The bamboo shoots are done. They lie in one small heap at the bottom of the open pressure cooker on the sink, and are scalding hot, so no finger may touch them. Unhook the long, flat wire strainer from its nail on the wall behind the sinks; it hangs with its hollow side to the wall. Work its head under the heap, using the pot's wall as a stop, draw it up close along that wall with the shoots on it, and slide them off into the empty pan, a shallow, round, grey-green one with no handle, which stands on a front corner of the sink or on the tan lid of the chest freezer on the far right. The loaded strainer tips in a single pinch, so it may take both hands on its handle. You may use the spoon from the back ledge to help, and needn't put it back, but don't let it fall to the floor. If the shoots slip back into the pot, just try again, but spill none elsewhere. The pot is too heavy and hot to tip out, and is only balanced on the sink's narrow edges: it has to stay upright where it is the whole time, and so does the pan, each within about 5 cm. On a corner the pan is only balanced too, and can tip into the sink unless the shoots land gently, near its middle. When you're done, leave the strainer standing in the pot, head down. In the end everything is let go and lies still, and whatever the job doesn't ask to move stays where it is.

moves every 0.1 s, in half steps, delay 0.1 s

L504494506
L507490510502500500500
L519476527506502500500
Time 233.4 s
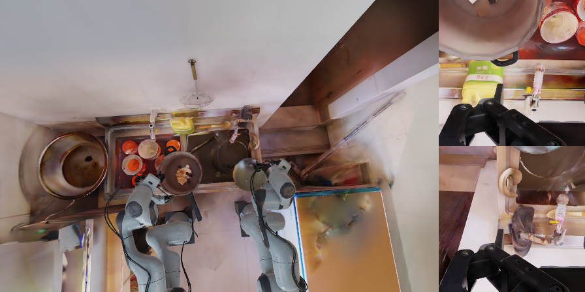C580 R577796281493589546401499487087e581750132 L417793263494588547401498489088e449750116

L530460542510502501500
L547440564516504499500
L560426579520504497500
L573414596522504495500
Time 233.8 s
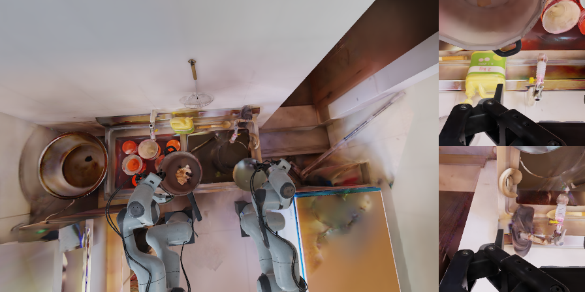C580 R577796281493589546401499487087e581750132 L419788268493585552400497491088e448749118

L579406606524504495500
L582402612524504495500
L584400614524504495500
L584400616524504495500
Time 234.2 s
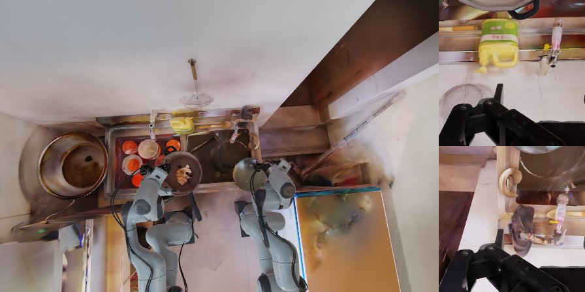C580 R577796281493589546401499487087e581750132 L429775281495578562400498494088e445743123

L584400616526504493500
L582400616526504493500
L582400616526504493500
L584400614526504493500
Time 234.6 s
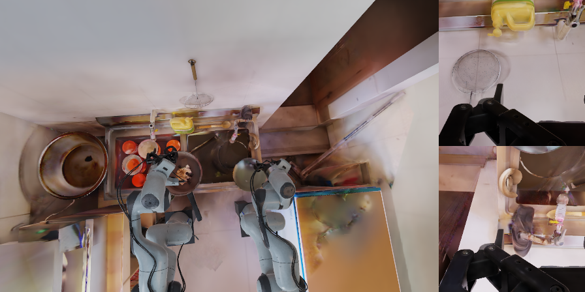C580 R577796281493589546401499487087e581750132 L440761296496569573400498497088e445736132

L584398616526506493500
L586398616526506493500
L584398616526506493500
L584396616526504493500
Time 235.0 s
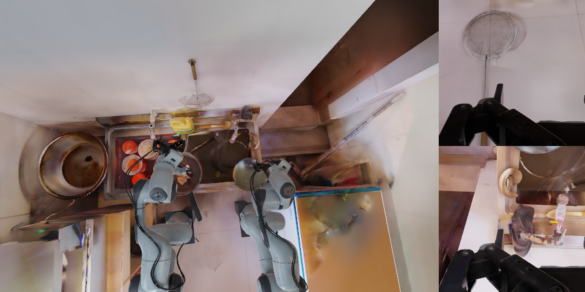C580 R577796281493589546401499487087e581750132 L452747311499558582400499500088e446730144

L580396618526504495500
L576394618526504495500
L572394620526502497500
L568398616526502497500
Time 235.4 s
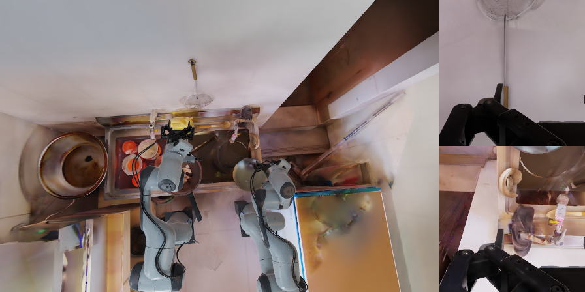C580 R577796281493589546401499487087e581750132 L464733326504547588400500504088e447726157

L565402609524502497500
L555414595522502495500
L548424583520502495500
L535440564516502495500
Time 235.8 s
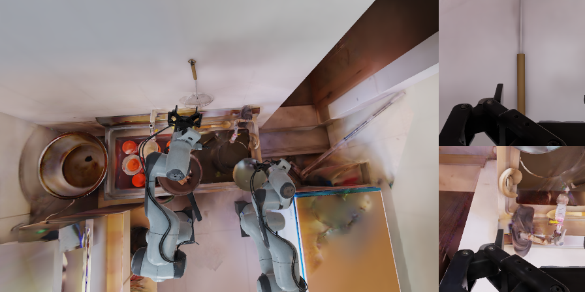C580 R577796281493589546401499487087e581750132 L473721339505537593400499506088e450723170

L526454547512500497500
L514468531508500496500
L509476518504498496500
L505482510
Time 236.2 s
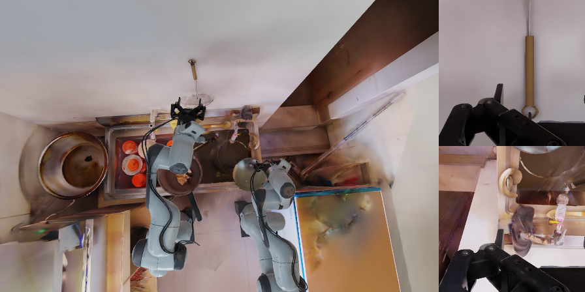C580 R577796281493589546401499487087e581750132 L477716346507532594400499507088e450723177

L504486506
L502488504
L502490502
L502492502
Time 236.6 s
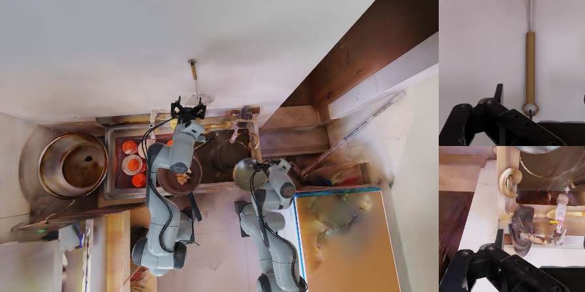C580 R577796281493589546401499487087e581750132 L477715346507532595400499507088e450723178

L502496502
hold
hold
hold
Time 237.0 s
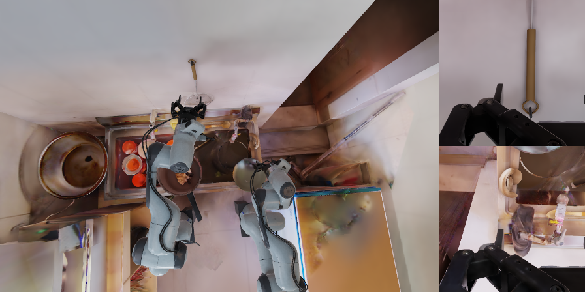C580 R577796281493589546401499487087e581750132 L477714347506531595400500506088e450723178

hold
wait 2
L501498510504498500482
L503496524508496500482
L505490552516494501486
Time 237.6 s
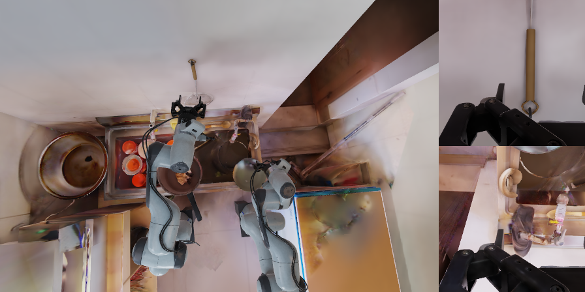C580 R577796281493589546401499487087e581750132 L477714347505531595400500506079e450723179

L508484579524492499500
L508482579522492497500
L510482583522494495500
L509476565518498493500
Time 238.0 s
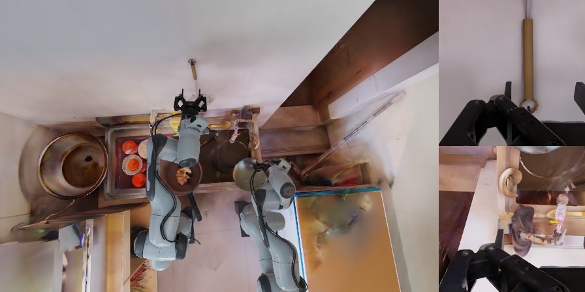C580 R577796281493589546401499487087e581750132 L477714355498522597400497499071e450724187

L510472571520496493500
L512472573520496495500
L513478563516496495500
L513482561512496495485
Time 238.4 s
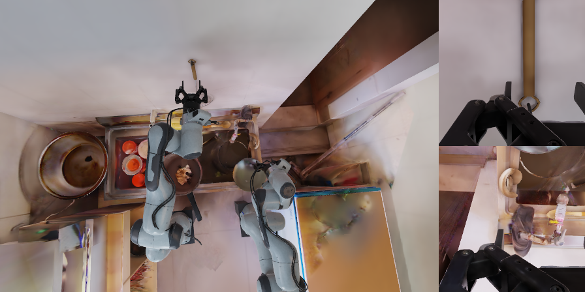C580 R577796281493589546401499487087e581750132 L477711364495512599400497495071e445725198

L513488557508498494485
L517492553506498496489
L520496547506500496500
L520500535
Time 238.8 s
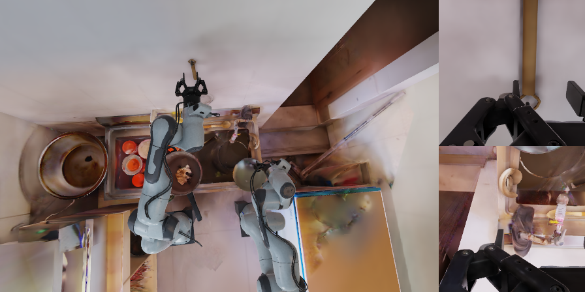C580 R577796281493589546401499487087e581750132 L477709372492507599400499492056e440728206

L521502529
L517504525
L517504525
L517506523
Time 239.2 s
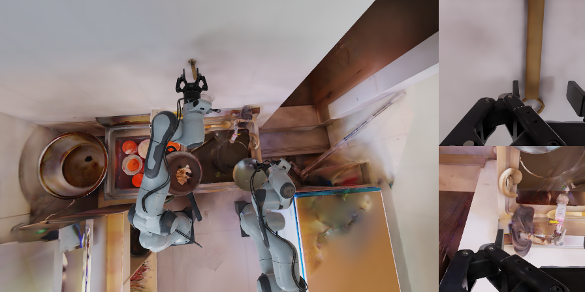C580 R577796281493589546401499487087e581750132 L477708376492505600400501492056e438730212

L517506521
L519508519
L519508513
L520508509498500506500
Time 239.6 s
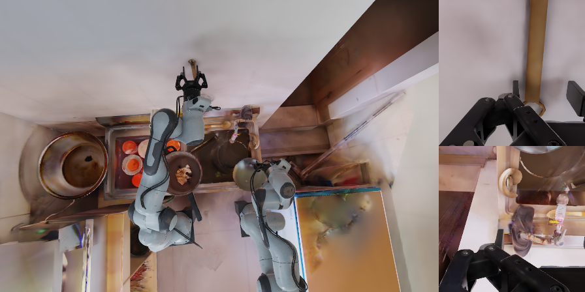C580 R577796281493589546401499487087e581750132 L477708378492505600400503492056e437732214

L518508505498500506500
L518508503498500508500
L518508503498502508500
L518508503498502508500
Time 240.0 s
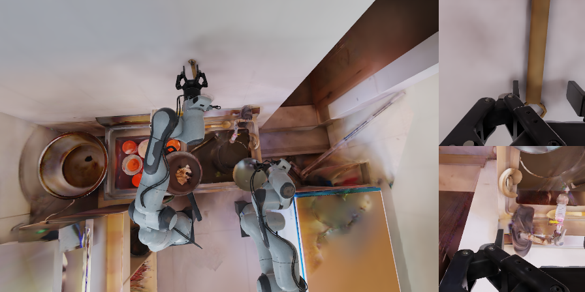C580 R577796281493589546401499487087e581750132 L477708379492505600400503492056e437732215

L516508503
L510506501
L504502500
hold
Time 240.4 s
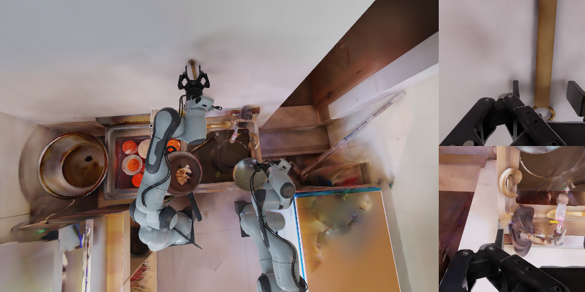C580 R577796281493589546401499487087e581750132 L479709379493505600400500493056e438733216

hold
hold
L500502500500500498482
L500502498500500498482
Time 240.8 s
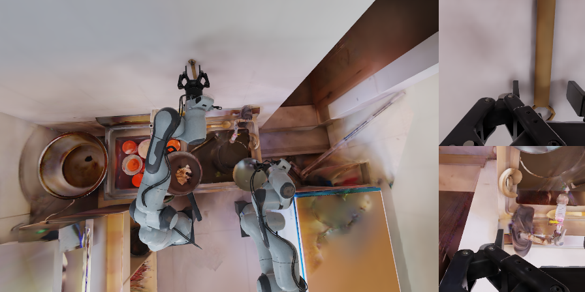C580 R577796281493589546401499487087e581750132 L479709379493505600400499493055e438733216

L500502498500500498473
L500500498500500498483
L500500498500500498481
L500500498500500498488
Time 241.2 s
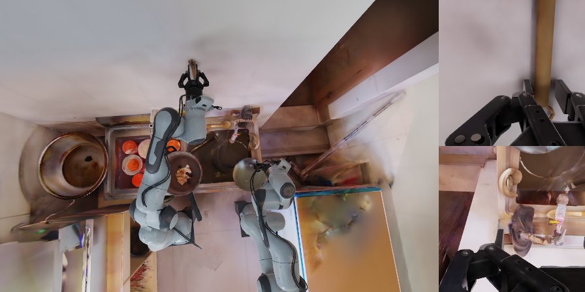C580 R577796281493589546401499487087e581750132 L479709379493505600400499493028e438733216

L500500498500500498488
L500500498500500498493
L500500498500500498482
L500500498500500498488
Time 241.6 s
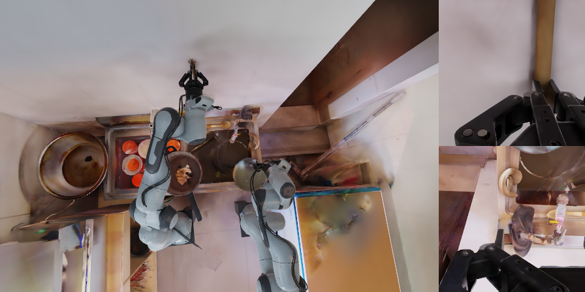C580 R577796281493589546401499487087e581750132 L479709379493505600400499493011e438733216

L500500498500500498490
L500500500500500498490
L500500500500500500490
hold
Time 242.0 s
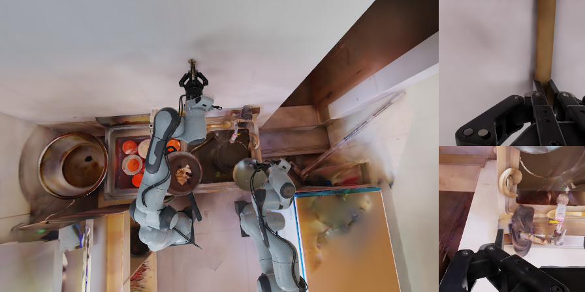C580 R577796281493589546401499487087e581750132 L479709379493505600400500493010e438733216

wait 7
L500498498
L500496496
L501490486
L501486478
L502480462
L503478448
L504472428
